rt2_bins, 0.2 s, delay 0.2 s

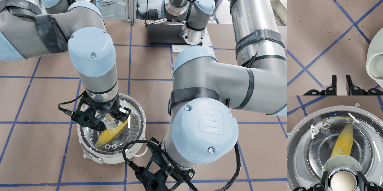R 602 -55 189, -1 0 -100, -39 -92 0, 46. L 747 110 203, 0 0 -100, -65 -76 0, 18. Camera 815 17 707, -50 7 -87, 2 100 6

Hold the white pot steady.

0 128 128 128 128 128 128 69 128 128 128 128 128 128 203
